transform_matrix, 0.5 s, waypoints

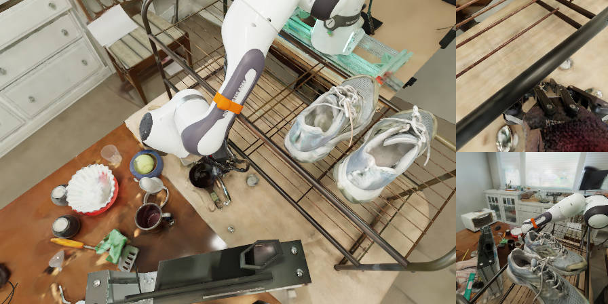R 594 101 28, -52 32 -79, 62 78 -9, 35. Camera 833 361 790, -30 -35 -89, -75 66 -1
matrix: -0.584 0.621 -0.522 0.594 0.539 0.778 0.323 0.101 0.607 -0.093 -0.789 0.028; gripper: 0.035

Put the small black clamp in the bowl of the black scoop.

matrix: -0.575 0.629 -0.523 0.594 0.549 0.771 0.324 0.100 0.607 -0.101 -0.789 0.028; gripper: 0.000
